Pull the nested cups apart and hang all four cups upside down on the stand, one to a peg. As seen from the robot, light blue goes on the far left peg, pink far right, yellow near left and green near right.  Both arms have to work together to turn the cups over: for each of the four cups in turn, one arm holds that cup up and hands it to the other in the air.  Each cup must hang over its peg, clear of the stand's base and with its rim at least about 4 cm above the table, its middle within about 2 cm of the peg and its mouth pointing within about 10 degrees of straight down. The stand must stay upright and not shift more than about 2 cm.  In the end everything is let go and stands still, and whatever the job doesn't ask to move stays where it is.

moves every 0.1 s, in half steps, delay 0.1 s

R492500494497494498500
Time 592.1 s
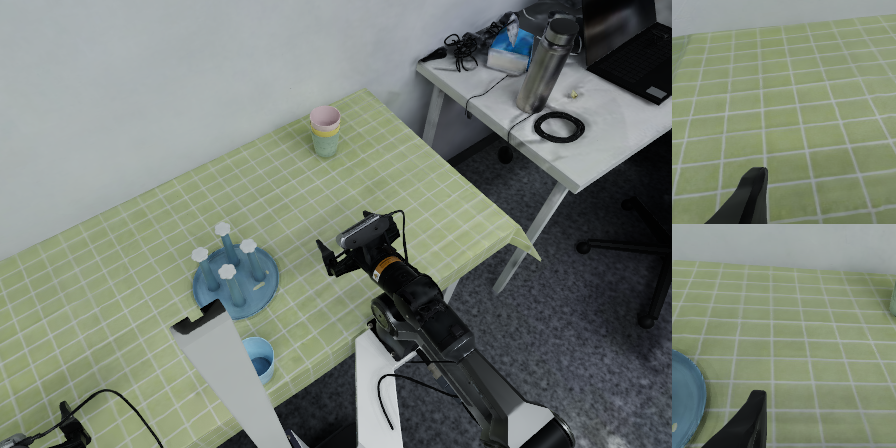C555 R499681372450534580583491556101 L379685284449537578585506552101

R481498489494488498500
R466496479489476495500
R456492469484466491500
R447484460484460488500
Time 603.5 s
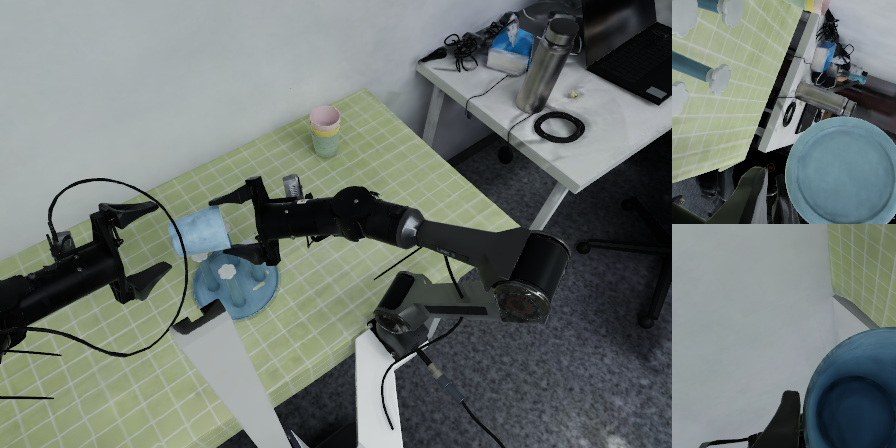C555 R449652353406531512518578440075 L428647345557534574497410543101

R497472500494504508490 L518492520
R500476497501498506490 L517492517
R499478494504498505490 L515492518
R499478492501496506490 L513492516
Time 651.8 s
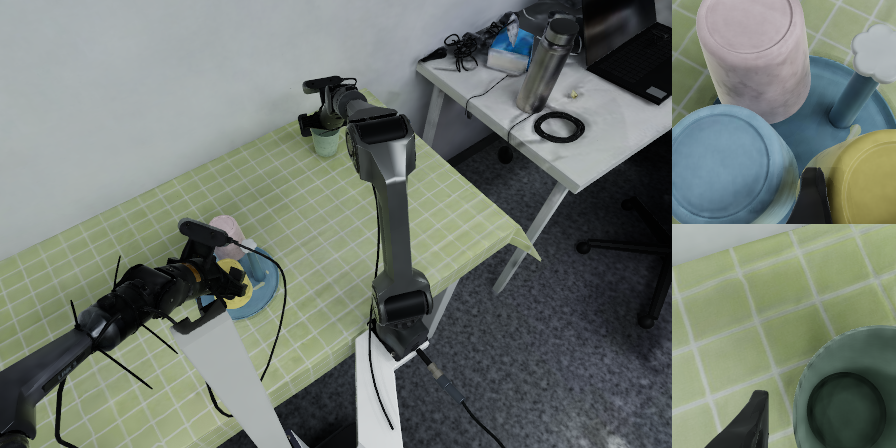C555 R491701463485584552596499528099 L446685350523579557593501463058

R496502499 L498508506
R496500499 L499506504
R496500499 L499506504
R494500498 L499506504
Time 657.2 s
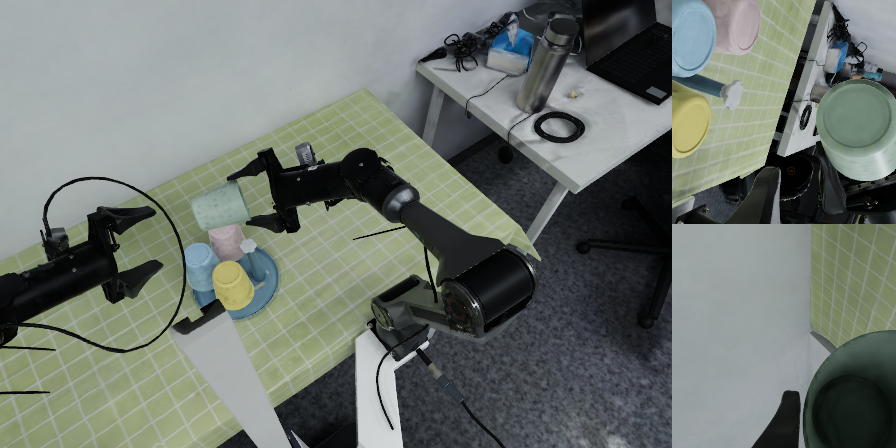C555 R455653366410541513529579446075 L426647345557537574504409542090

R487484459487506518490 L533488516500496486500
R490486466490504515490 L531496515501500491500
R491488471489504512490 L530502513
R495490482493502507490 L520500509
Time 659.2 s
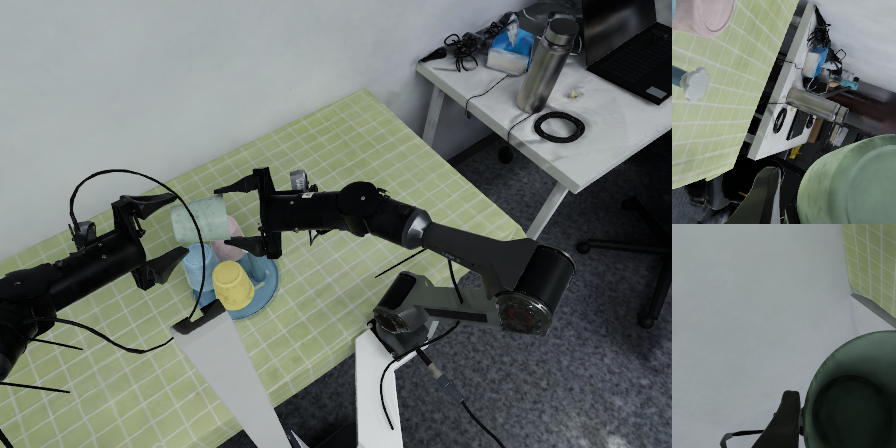C555 R451648355405528515513575436075 L434647351556532576495409542090

hold
hold
hold
hold
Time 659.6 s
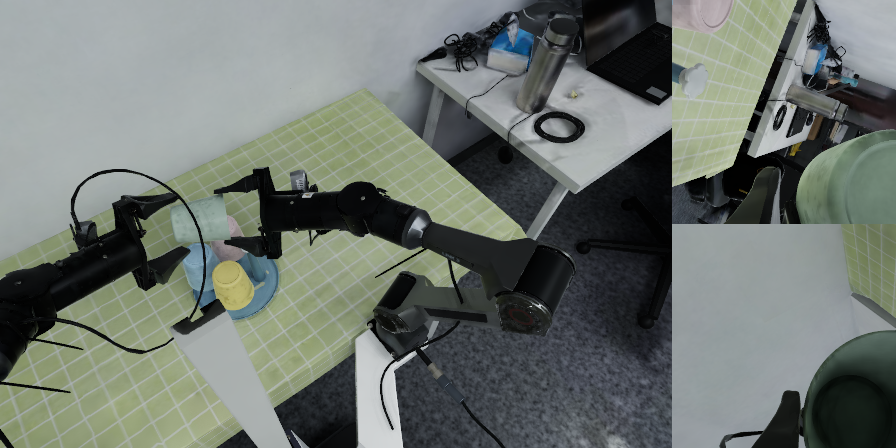C555 R451648355405528515512575436075 L434647351557532576496409542090

hold
L500500500500500500460
L500500500500500500460
L500500500500500500471
L500500500500500500490
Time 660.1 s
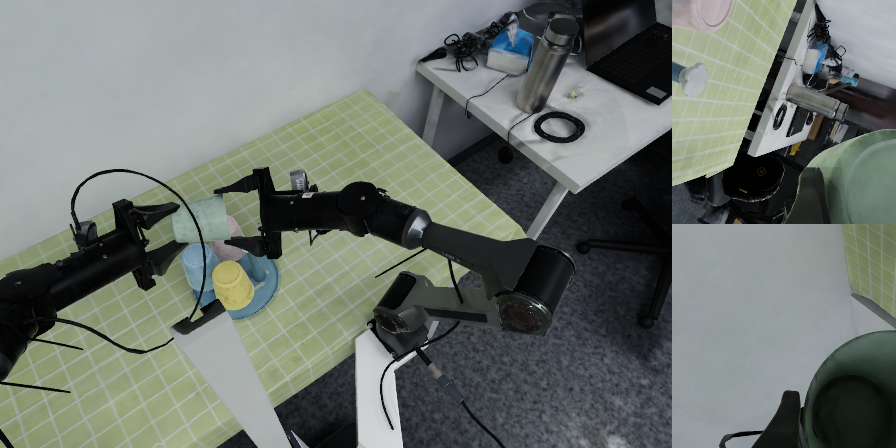C555 R451648355405528515513576436075 L434647351557532576496409542058

L500500500499500502490
L500500500499500502490
R500500500500500500526
R500500500501500498526
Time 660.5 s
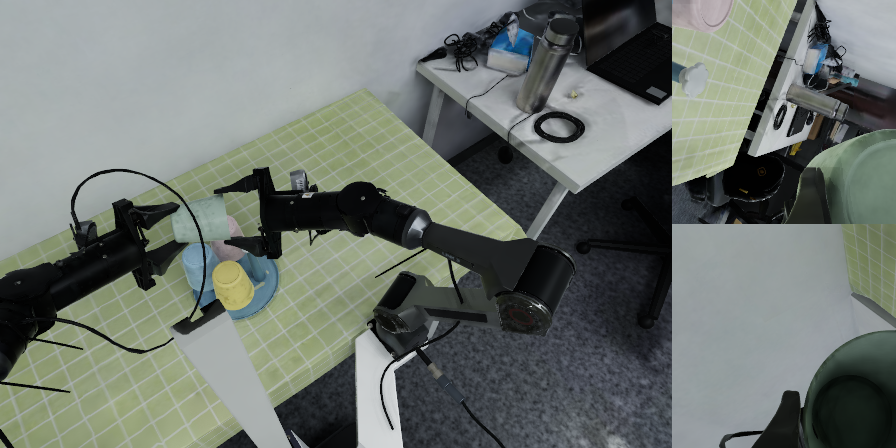C555 R451648355405528515512576436078 L434647351557532576496409542058

R500500500501500498518
hold
hold
hold
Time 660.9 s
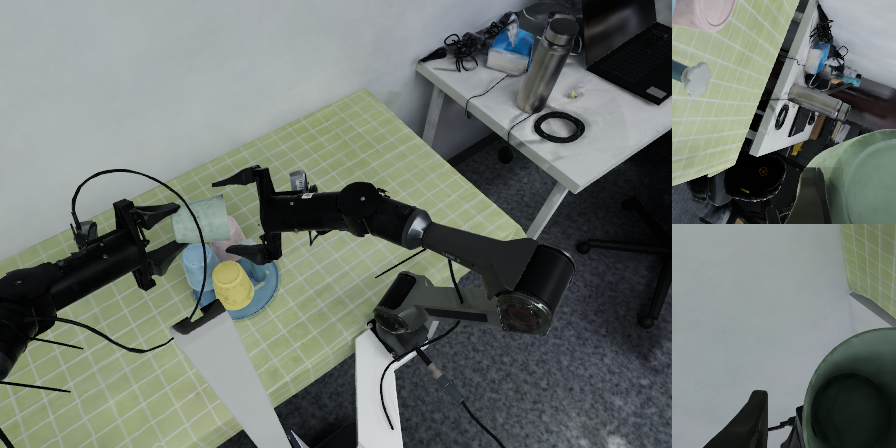C555 R451648355405528514513575436100 L434647351557533576496409542058

hold
R522494503 L497500500502502504490
R544492504 L500502500505506511490
R564500513507500493500 L500506500506510519490
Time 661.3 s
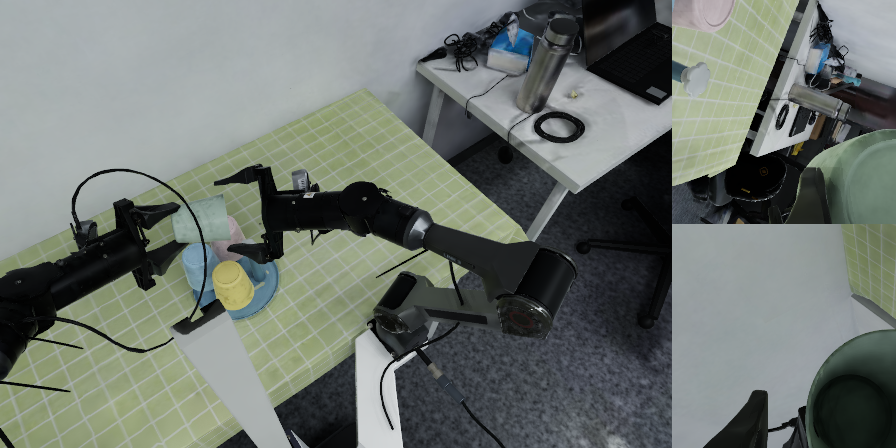C555 R453647355405528515512576436100 L434647351557533575497409542058

R575512519512500484500 L503508500508516527490
R566518517511498481500 L504508498506516526490
R557522523518498474500 L502508497508518530490
R553520532527498468500 L504510498509520536490
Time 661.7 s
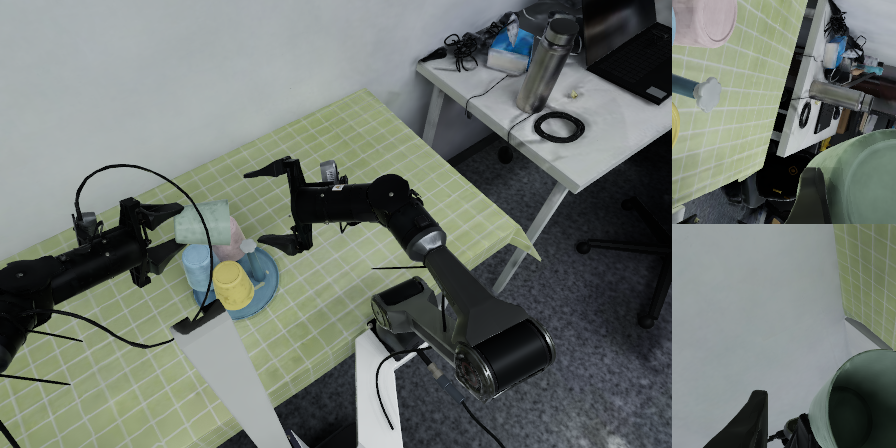C555 R464648359408534519516578440100 L434647351558538573512408538058

R551522543533500464500 L505512496511522540490
R549526549533502460500 L505514496512524542490
R548528551530502460500 L505514496512526542490
R549528556529502459500 L505514496512526542490
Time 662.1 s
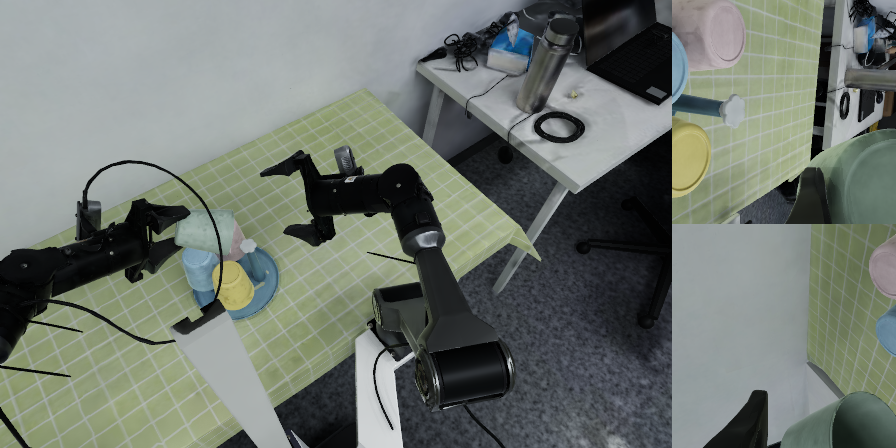C555 R472651365416547527532583454100 L435649351557546568535411530058

R552528558529504459500 L505514496512526542490
R553526560529504459500 L505514496512524542490
R555524561529504459500 L504512498512524542490
R557522562529504459500 L503512500512524542490
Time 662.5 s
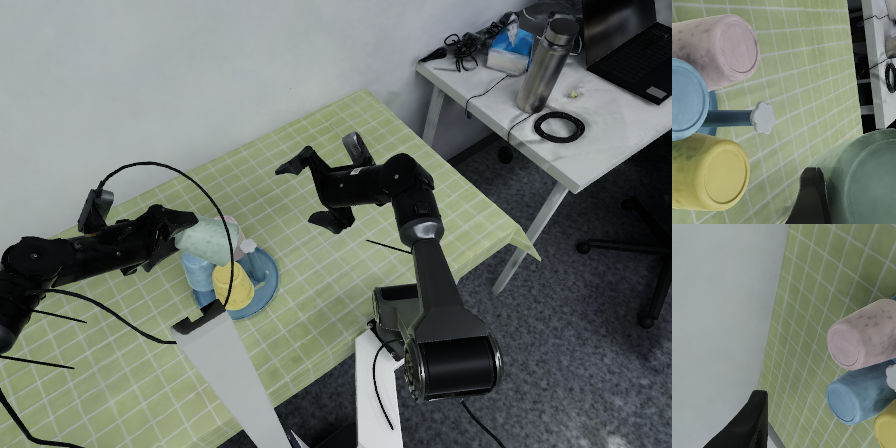C555 R480655373428559536550580467100 L436651350555555563558421518058

R553518557526504462500 L503512500512524542490
R549516552524504466500 L503512500513524544490
R542512544520504472500 L503514500513524544490
R536510540516504477500 L501512498512524542490
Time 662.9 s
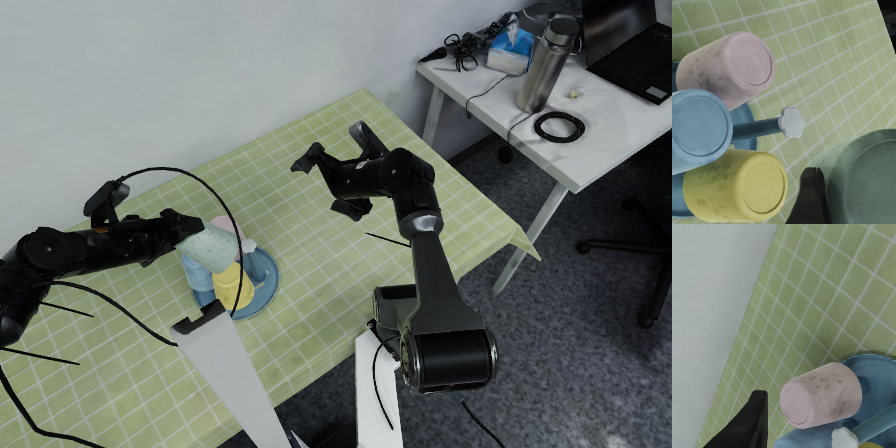C555 R488658380441567546565573477100 L437652350550563560576436504058

R529508535514504480500 L500512500512524542490
R525506530512502484500 L500512500512522542490
R522504528510502485500 L500512500513522544490
R519504525509502487500 L500510500513522541490
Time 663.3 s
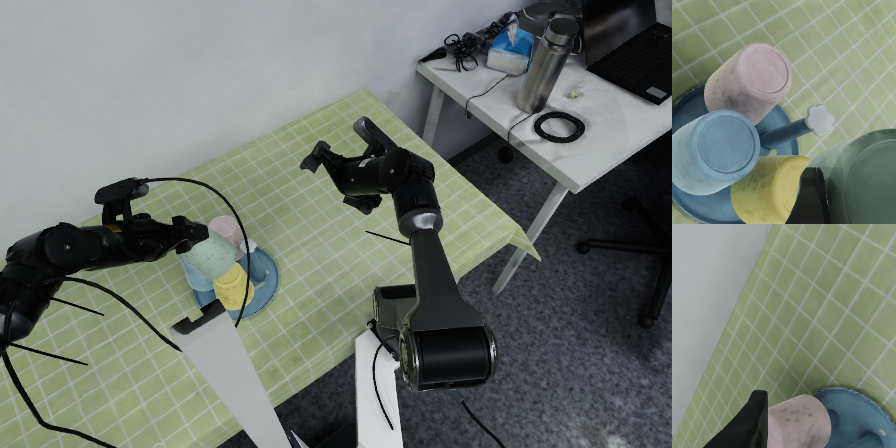C555 R492659384448569551571567481100 L437654350543570557589455489058

R517502521507502490500 L499506502509516529490
R515502520507502490500 L500506503509516529490
R515502520507500490500 L500508503510516531490
R513502519506502492500 L500506503508514527490
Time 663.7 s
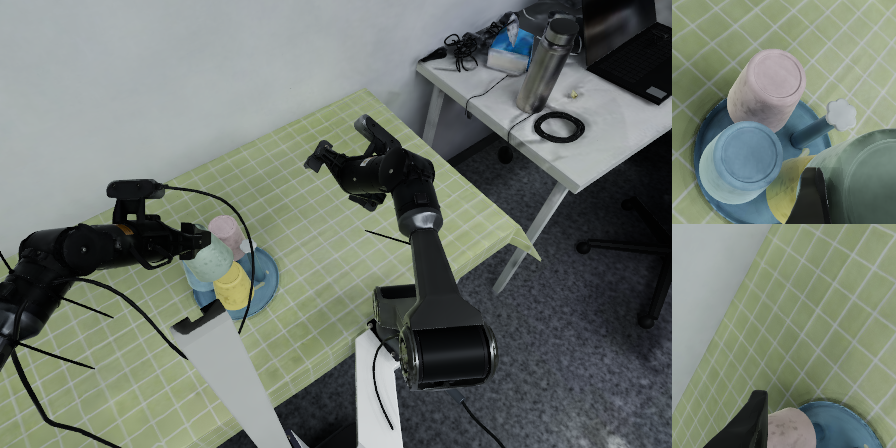C555 R494660385452570554575564483100 L438655349536574557593472477058

R508502516503500495500 L499506502509516529490
R507502515 L499506502509518533490
R505502513 L500506503510518531490
R504500512 L500506503509516529490
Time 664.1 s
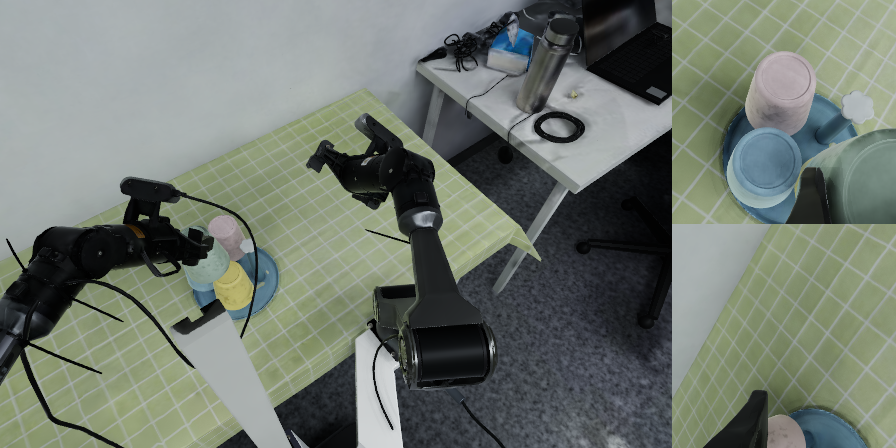C555 R495660386454570555577562485100 L438656349529577557594489467058

R502500511 L498504503506510519490
R501498508 L498500503505504511490
R501498506
R500498503
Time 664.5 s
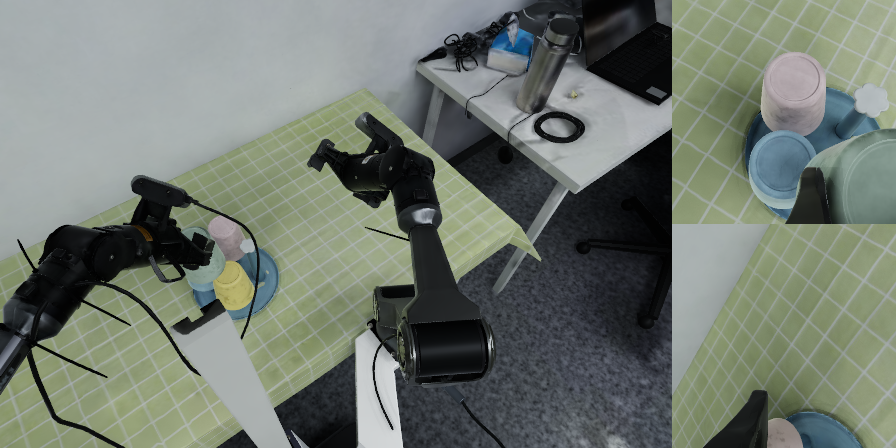C555 R496660387454570555577562485100 L438657349524578558592499462058

hold
hold
hold
L516504516
L531510532
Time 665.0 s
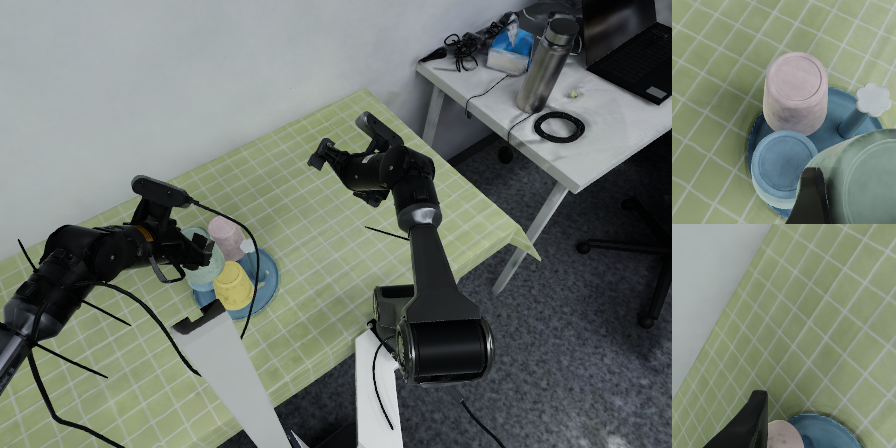C555 R496660387454570555577562485100 L438657350524578558592500461058

L547516548502500497490
L556522556
L556520556
L554530555
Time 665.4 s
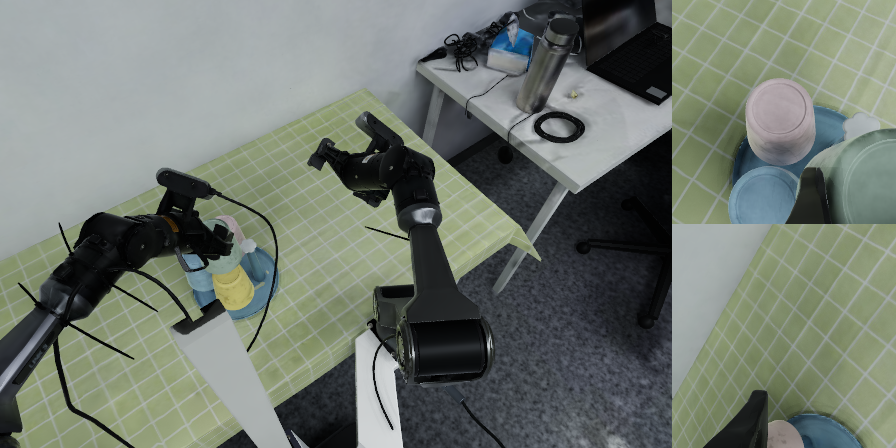C555 R496660387454570555577562485100 L446661357524578558592500461058

L552536554
L543536547
L529548532502500501490
L513558519499500502490
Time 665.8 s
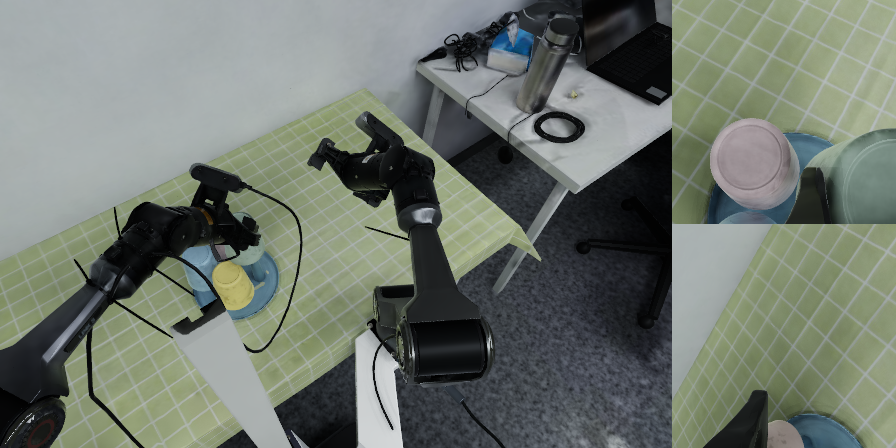C555 R496660387454570555577562485100 L454667365524578558592500461058

L505546511
L500554503
L500552500
L499538502
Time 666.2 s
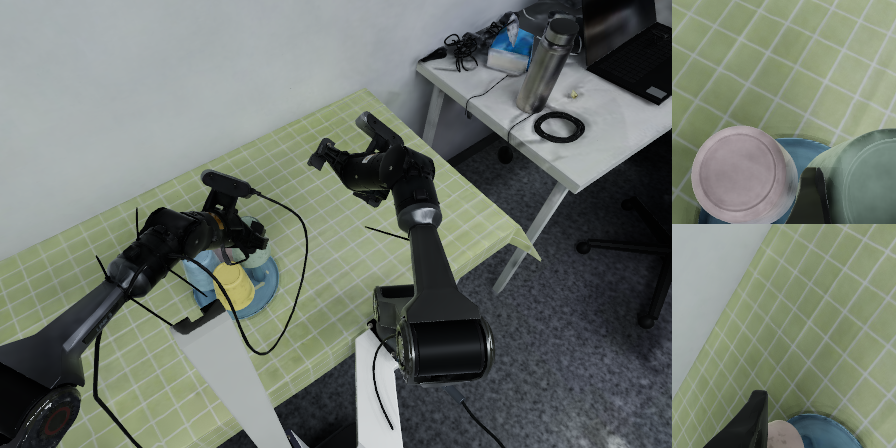C555 R496660387454570555577562485100 L455674367524578557592500461058

L497536500
L498534499
L497526498
L497526498
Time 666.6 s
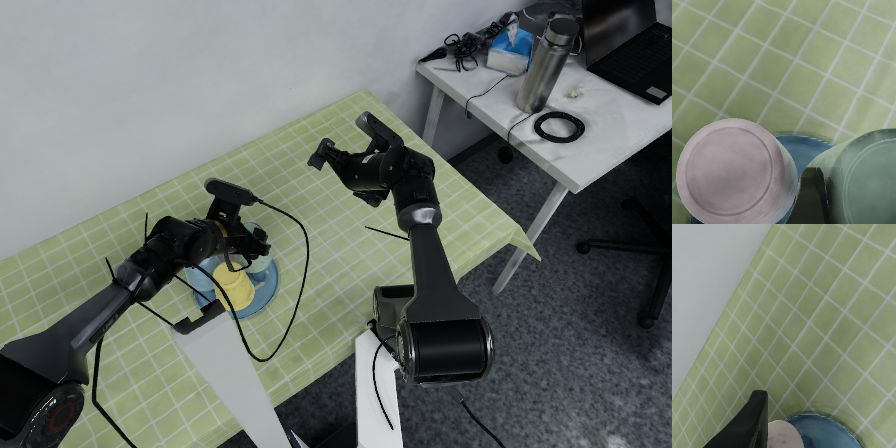C555 R496660387454570555577562485100 L455679367524578557592500461058

L497526498
L497520500
L496522499
L497522498
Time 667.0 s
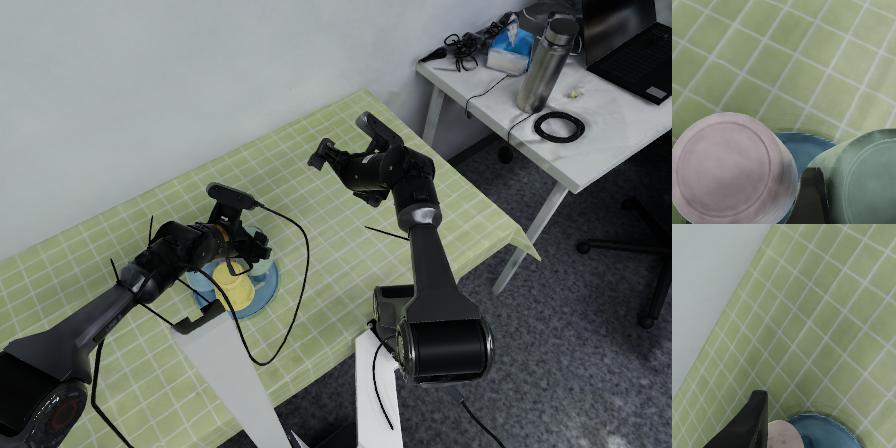C555 R496660387454570555577562485100 L456682367524578557592500461058

L497520498
L496522499
L496524499
L497522498
